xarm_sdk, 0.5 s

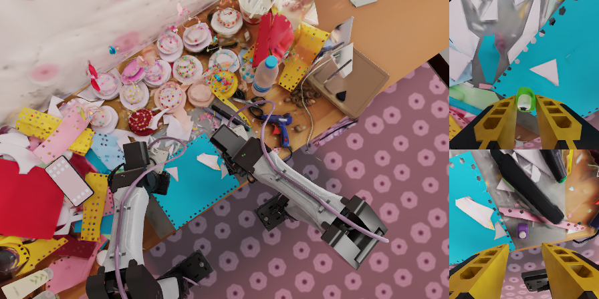R 192 -161 75, 3 0 -100, -26 -97 0, 49. L 292 90 39, 1 -1 -100, -71 -70 0, 26. Camera 182 -89 899, 8 -6 -99, -57 -82 0
right.set_servo_cartesian([191.5, -160.6, 74.8, -179.8, -1.8, -15.1])
right.set_gripper_position(438)
left.set_servo_cartesian([291.8, 90.2, 39.1, -179.9, -0.6, -45.2])
left.set_gripper_position(231)

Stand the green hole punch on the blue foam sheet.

right.set_servo_cartesian([184.4, -152.6, 54.2, -179.9, 0.6, -17.5])
right.set_gripper_position(435)
left.set_servo_cartesian([288.0, 94.4, 20.7, -180.2, 0.7, -44.9])
left.set_gripper_position(0)
